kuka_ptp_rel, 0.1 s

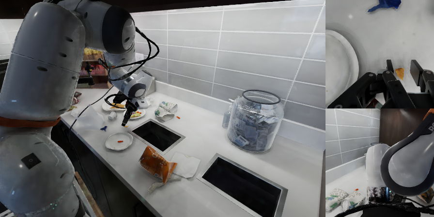R joints 10 31 24 -118 22 138 59, 425 381 33, -32 32 -89, 72 70 0, 33. Camera 43 -365 569, 60 64 -48, 72 -69 -2

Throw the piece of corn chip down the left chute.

PTP_REL {A1 0.12, A2 0.41, A3 -0.11, A4 0.11, A5 -0.02, A6 0.29, A7 -0.10}
GRIP(33.1)
